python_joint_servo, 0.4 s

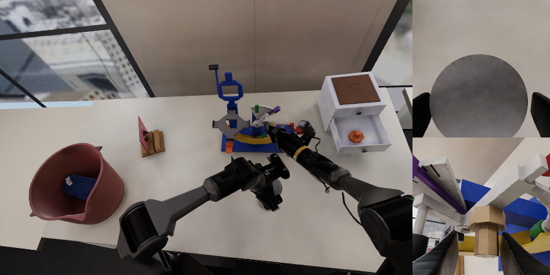R joints 25 108 -55 -28 -36 89, 451 -45 161, 75 61 -27, 2 -43 -90, 34. L joints -52 98 -76 -4 51 11, 246 -32 147, 16 -31 -94, -87 -49 1, 89. Camera -6 1 892, 50 22 -84, 12 -98 -18
right.servo_j([0.428, 1.891, -0.966, -0.487, -0.629, 1.552])
right.gripper.move(0.034)
left.servo_j([-0.907, 1.718, -1.329, -0.075, 0.884, 0.194])
left.gripper.move(0.089)

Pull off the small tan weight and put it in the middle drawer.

right.servo_j([0.422, 1.892, -0.969, -0.495, -0.611, 1.560])
left.servo_j([-0.901, 1.664, -1.375, -0.076, 0.968, 0.186])
left.gripper.move(0.090)
